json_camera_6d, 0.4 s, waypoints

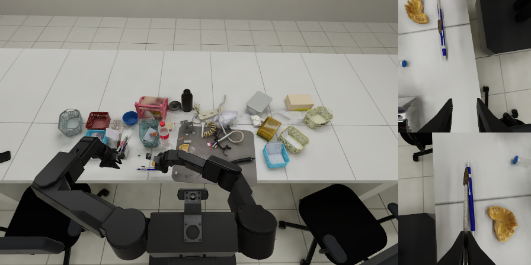R -242 197 1254, -59 41 70, 10 -82 57, 4. L -432 177 1194, 38 57 73, -13 81 -57, 27. Camera 1212, 3 -57 -82
{"right": {"position": [-0.242, 0.197, 1.254], "rotation": [-0.805, -0.399, -0.439, 0.097, -0.819, 0.566], "gripper": 0.004}, "left": {"position": [-0.432, 0.177, 1.194], "rotation": [0.915, -0.119, -0.387, -0.135, 0.812, -0.568], "gripper": 0.027}}

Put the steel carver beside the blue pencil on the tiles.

{"right": {"position": [-0.257, 0.224, 1.271], "rotation": [-0.817, -0.393, -0.422, 0.096, -0.814, 0.573], "gripper": 0.000}, "left": {"position": [-0.432, 0.177, 1.194], "rotation": [0.915, -0.120, -0.386, -0.134, 0.812, -0.569], "gripper": 0.029}}
